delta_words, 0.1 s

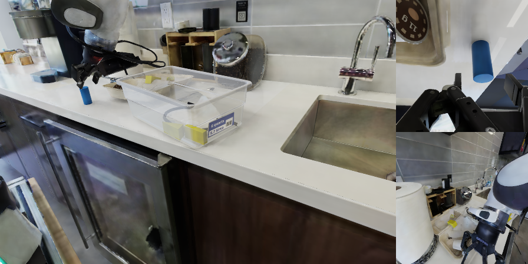R -390 196 796, -56 76 33, -49 1 -87, 57. Camera 273, -3 46 89, 100 6 0

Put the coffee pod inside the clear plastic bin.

R right 24 up 35 near 3 tipnear 5 cw 9 open 1
